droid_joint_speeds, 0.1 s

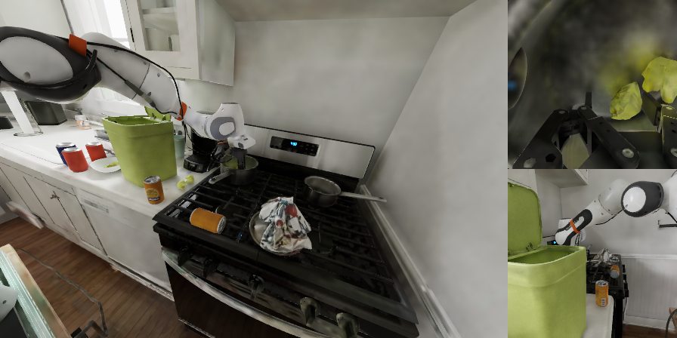R joints -10 41 -11 -79 0 134 45, 748 -262 63, 18 -17 -97, 87 49 8, 64. Camera 139 -589 438, 82 37 -44, 46 -88 10

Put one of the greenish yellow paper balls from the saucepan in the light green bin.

[0.00, -0.01, 0.01, -0.02, -0.01, 0.01, 0.00, 0.75]
